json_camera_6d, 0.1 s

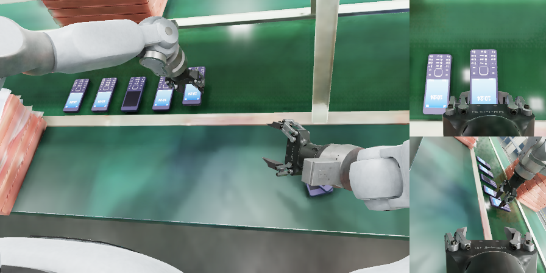R 137 12 842, -47 -20 86, 8 -98 -18, 74. L -34 -131 1105, 25 26 93, 96 0 -26, 54. Camera 863, -22 -53 -82
{"right": {"position": [0.137, 0.012, 0.842], "rotation": [-0.877, 0.014, -0.480, 0.083, -0.980, -0.179], "gripper": 0.074}, "left": {"position": [-0.034, -0.131, 1.105], "rotation": [0.066, -0.966, 0.251, 0.965, -0.002, -0.263], "gripper": 0.054}}

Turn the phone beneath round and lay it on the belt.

{"right": {"position": [0.179, 0.031, 0.857], "rotation": [-0.898, -0.186, -0.398, 0.222, -0.974, -0.044], "gripper": 0.075}, "left": {"position": [-0.034, -0.132, 1.105], "rotation": [0.065, -0.965, 0.252, 0.965, -0.003, -0.263], "gripper": 0.042}}
